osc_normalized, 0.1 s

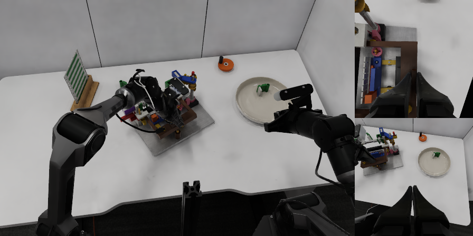R 199 -271 300, 68 16 -71, 21 -98 -2, 0. L 343 -28 106, 6 -44 -90, -88 -45 16, 7. Camera -291 43 1039, 57 -6 -82, -10 -99 0

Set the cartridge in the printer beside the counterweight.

[0.000, 0.000, 0.000, 0.000, 0.000, 0.000, 1.00, -0.005, 0.012, 0.000, 0.000, 0.005, 0.005, 1.00]
